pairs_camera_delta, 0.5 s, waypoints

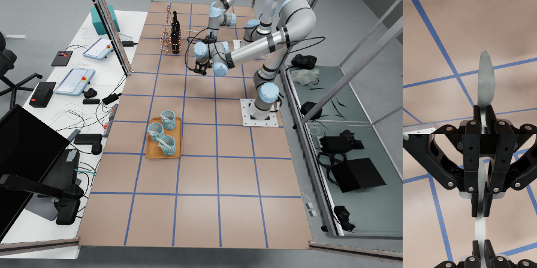R 48 -532 1271, -13 74 66, -96 -26 11, 10. L 34 -487 1247, 14 -8 99, -95 -28 11, 11. Camera 1026, 4 -49 -87

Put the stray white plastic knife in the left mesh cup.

R: position x=+0 y=-3 z=-1 rotation rx=+0.0 ry=-0.1 rz=+0.0 grip=+14 | L: position x=+0 y=+1 z=-1 rotation rx=+0.0 ry=-0.2 rz=-0.5 grip=-11
